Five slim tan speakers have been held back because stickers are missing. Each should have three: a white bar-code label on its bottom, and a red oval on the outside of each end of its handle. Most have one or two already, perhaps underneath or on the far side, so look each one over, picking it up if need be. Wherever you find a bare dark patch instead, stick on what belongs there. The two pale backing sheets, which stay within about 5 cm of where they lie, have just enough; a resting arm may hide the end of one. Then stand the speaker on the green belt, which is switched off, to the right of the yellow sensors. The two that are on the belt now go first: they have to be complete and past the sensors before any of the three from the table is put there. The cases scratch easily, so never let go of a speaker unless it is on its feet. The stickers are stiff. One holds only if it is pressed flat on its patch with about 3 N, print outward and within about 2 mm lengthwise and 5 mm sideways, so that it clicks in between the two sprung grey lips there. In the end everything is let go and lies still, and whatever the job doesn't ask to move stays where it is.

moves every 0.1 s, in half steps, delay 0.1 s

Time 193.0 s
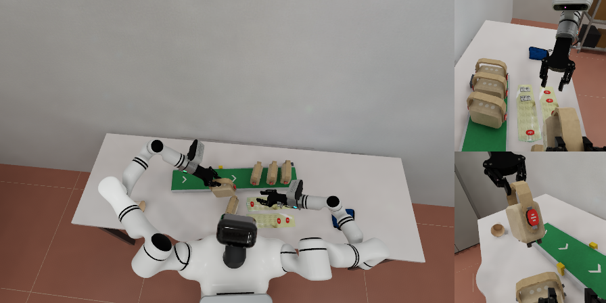C561 R535799360422555529549526583039e616739289 L488774368573567490500485401022e401714331

R549528503476512475500 L489500492480468487490
R549528503476512475500 L487502492478468487490
R545528502476512475500 L489500492478468485490
R543530504478514475500 L489502494477468483490
R539532504480514475500 L489502492477470483490
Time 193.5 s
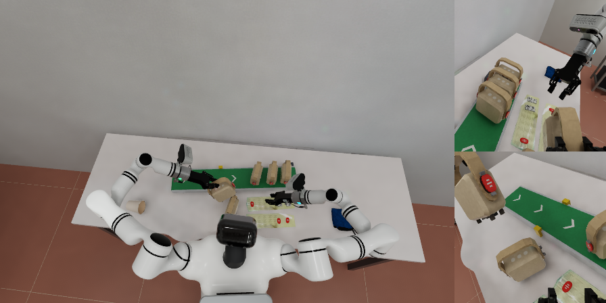C561 R546807360437574523564533569039e620728296 L486774366582557499522467408022e393718321

R537534505480516475500 L489502492477472483490
R533534505482516474500 L489500492475474481490
R531534506482516474500 L491500491475472479490
R529536506484516474500 L493500491475474479490
R527540506484516472500 L492502489475476479490
